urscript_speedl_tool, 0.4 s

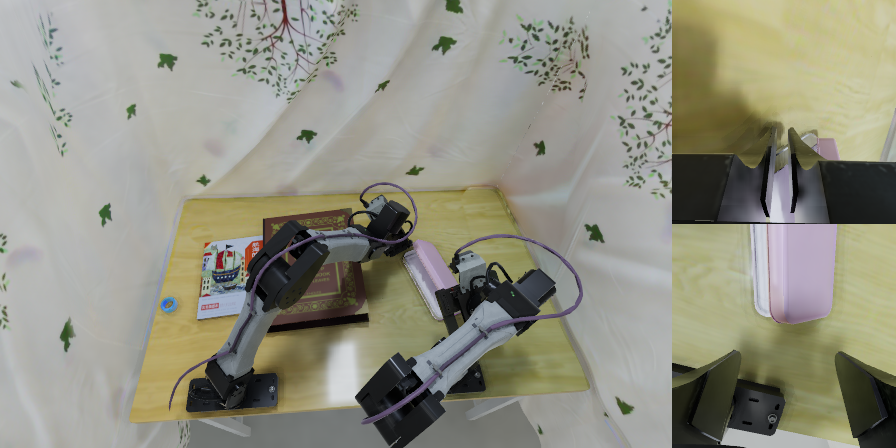R 265 807 304, -15 82 56, 94 -6 34, 86. L 171 888 537, 45 68 58, 77 -62 13, 10. Camera 908, -2 83 56, 100 3 0

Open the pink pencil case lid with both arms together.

speedl(in_tool([0.088, -0.012, 0.063, -0.08, 0.05, -0.17]), a=5) # right
rq_move(3) # right
speedl(in_tool([0.000, 0.000, 0.000, 0.00, 0.00, 0.00]), a=5) # left
rq_move(222) # left
